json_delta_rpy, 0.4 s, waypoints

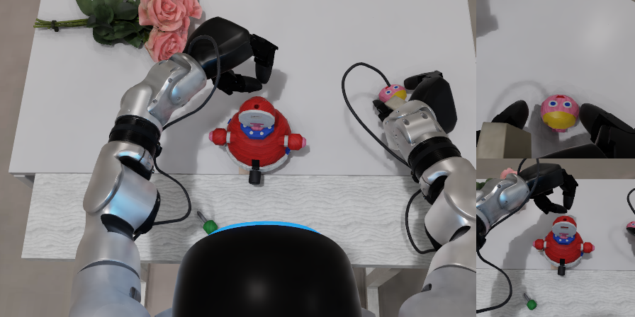R 410 -213 36, 56 42 -72, 59 -81 -1, 52, tips -12 45 129, -17 107 126, -48 36 55. L 389 9 133, -19 -53 -83, 64 -70 30, 0, tips 14 82 119, 14 87 124, 51 47 52. Camera -1 2 845, 35 5 -93, -1 -100 -6

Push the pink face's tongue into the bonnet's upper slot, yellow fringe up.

{"right": {"position": {"x": 8.6, "y": -0.3, "z": -11.4}, "rotation": {"roll": -2.0, "pitch": 0.9, "yaw": -3.1}, "grip": 0.61, "thumb": {"thumb_x": 0.0, "thumb_y": 0.1, "thumb_z": 0.0}}, "left": {"rotation": {"roll": 0.0, "pitch": 0.1, "yaw": 0.0}, "thumb": {"thumb_x": 0.1, "thumb_y": -0.4, "thumb_z": 0.2}, "index": {"index_x": 0.2, "index_y": 0.6, "index_z": 0.3}, "middle": {"middle_x": 0.0, "middle_y": 0.0, "middle_z": -0.1}}}
